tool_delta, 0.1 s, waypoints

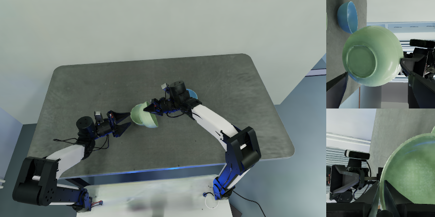R -81 717 457, -91 42 8, 42 88 21, 4. L -162 751 429, 88 9 48, 8 -100 4, 77. Camera 948, -1 84 54, 100 1 0

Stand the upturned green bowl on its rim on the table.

R506492485516502509496 L497501516500488502499
